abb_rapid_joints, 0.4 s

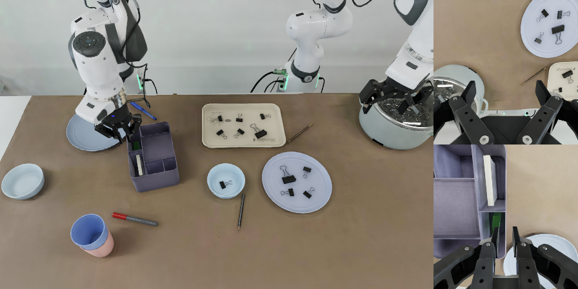R joints 39 -9 -25 -131 -5 124 5, 480 -285 138, 1 0 -100, 22 -98 0, 22. L joints 5 -3 -8 -99 1 93 5, 529 424 307, -6 3 -100, -7 -100 -3, 88. Camera 1041 -33 886, -58 3 -81, 3 100 2
T_ROB_R: MoveAbsJ [39.5,-8.6,-25.4,-131.2,-4.8,124.0,5.2], vmax, fine, tool0;
T_ROB_R: g_MoveTo 21.6;
T_ROB_L: MoveAbsJ [4.9,-2.9,-7.8,-98.8,1.3,92.6,4.6], vmax, fine, tool0;
T_ROB_L: g_MoveTo 87.5;

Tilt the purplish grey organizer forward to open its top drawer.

T_ROB_R: MoveAbsJ [39.3,-5.8,-25.7,-133.7,-3.4,129.0,4.1], vmax, fine, tool0;
T_ROB_R: g_MoveTo 22.3;
T_ROB_L: g_MoveTo 87.6;
